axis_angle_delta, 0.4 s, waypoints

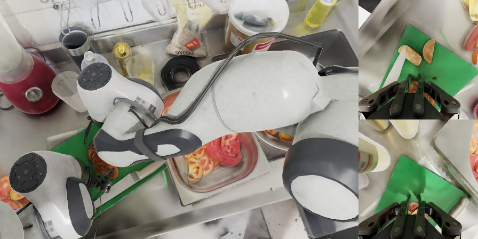R 491 171 30, -6 5 -100, -63 -77 0, 25. L 385 256 31, 11 -8 -99, 62 78 0, 24. Camera 202 58 870, 34 -9 -94, -25 -97 0

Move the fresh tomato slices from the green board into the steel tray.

right position: 0.0 0.0 0.0; rotation: 0.06 0.78 0.63 0.3; gripper: 2.4
left position: 0.0 0.0 0.0; rotation: -0.50 -0.85 0.16 0.5; gripper: 2.4
